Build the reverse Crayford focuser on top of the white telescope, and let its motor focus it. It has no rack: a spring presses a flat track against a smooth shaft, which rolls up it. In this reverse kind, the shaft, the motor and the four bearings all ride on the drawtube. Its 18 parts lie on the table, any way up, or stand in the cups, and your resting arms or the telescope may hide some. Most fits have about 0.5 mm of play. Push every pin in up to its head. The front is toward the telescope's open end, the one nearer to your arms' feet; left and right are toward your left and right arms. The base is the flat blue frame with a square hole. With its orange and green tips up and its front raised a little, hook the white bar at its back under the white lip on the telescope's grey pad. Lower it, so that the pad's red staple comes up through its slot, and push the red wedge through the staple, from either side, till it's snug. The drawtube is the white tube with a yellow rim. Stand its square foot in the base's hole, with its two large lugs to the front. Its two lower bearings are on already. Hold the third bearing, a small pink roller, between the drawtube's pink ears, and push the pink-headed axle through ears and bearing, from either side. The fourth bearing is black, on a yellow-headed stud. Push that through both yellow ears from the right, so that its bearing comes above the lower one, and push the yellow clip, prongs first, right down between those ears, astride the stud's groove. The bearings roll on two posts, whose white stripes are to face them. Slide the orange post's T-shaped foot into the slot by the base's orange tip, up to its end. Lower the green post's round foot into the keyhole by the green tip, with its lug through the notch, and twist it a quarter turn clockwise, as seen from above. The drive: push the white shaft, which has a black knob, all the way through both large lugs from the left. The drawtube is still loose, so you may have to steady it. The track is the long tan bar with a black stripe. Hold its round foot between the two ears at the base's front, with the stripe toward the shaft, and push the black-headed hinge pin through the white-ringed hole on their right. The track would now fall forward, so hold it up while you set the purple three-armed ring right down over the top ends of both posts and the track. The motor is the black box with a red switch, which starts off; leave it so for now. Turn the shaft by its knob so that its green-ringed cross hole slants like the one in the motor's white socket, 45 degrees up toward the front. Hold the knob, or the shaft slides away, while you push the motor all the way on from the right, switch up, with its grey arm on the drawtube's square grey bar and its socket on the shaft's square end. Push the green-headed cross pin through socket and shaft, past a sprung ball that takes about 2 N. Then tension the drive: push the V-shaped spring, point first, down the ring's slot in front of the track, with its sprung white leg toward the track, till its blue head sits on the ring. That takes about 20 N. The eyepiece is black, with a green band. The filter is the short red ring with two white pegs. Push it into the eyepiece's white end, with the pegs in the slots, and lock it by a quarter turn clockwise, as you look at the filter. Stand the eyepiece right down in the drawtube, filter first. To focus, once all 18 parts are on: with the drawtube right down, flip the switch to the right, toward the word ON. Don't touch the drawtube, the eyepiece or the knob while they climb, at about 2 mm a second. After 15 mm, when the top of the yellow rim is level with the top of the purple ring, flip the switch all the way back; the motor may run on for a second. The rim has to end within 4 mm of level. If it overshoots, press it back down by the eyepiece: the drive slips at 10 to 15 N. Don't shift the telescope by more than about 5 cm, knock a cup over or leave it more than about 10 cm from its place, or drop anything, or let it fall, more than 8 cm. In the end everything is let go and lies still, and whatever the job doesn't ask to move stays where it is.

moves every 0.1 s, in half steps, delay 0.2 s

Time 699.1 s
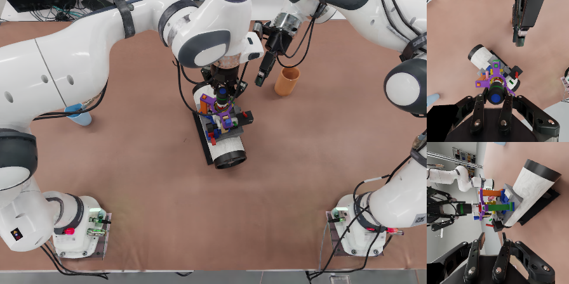C569 R538690377458547422523588541045e618615334 L507674358499600500587501451040e405599297

hold
hold
hold
hold
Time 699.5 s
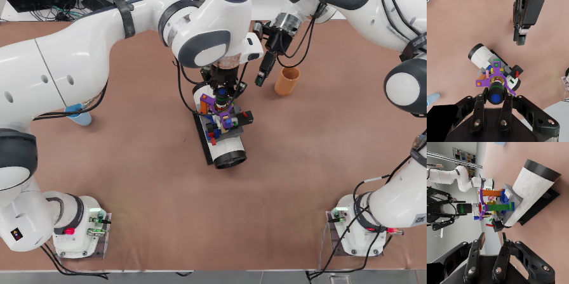C569 R538690378458547422523588541045e618615334 L506675358498600499587502451040e405599298

L501502502
L501504502
L500506500
L500506500
L500506500
L500508500
L500508500
L500510500
L500510500
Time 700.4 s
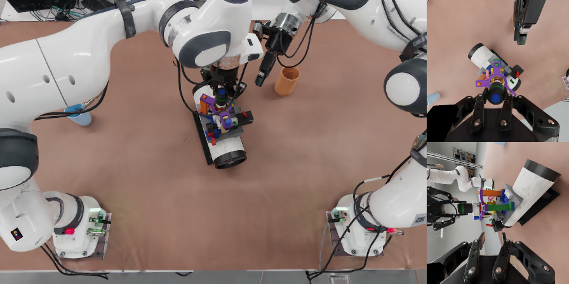C569 R538690378458547422523588541045e618615334 L506675358497600499587502451040e406599298

L500510500
L500512500
L500512500
L500516500
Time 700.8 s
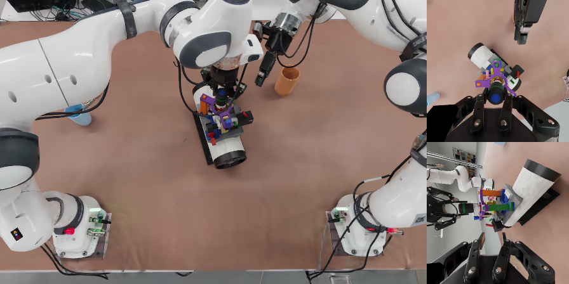C569 R538690378458547422523588541045e618615334 L506676358497600499587502451040e406599298

L500520500
L500524500
L500526500
L499526498
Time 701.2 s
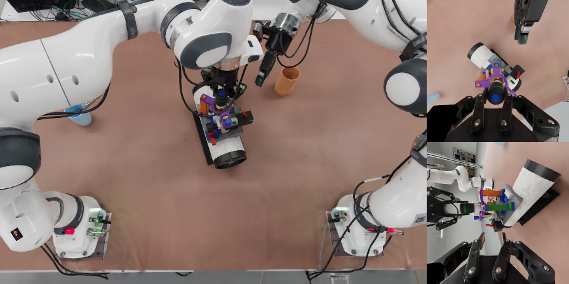C569 R538690378458547422523588541045e618615334 L507677358497600499587502452040e406599298

L499524498
L499520498
L499518498
L499514498
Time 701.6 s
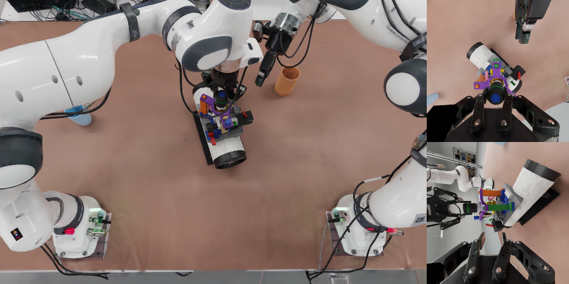C569 R538690377458547422523588541045e618615334 L507680358496600498587502451040e407600298

L499512498
L497510499
L497508499
L496506497
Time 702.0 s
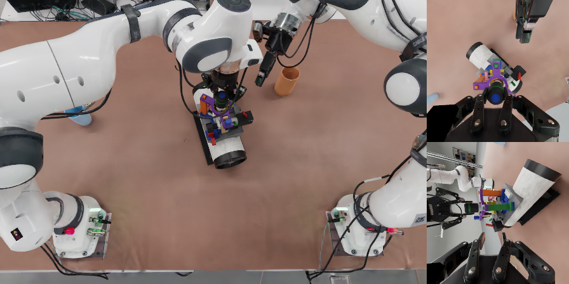C569 R538690377458547422523588541045e618615334 L507681358497600498587502451040e407600299

L498502496
L498496496
L496492497
L496490497
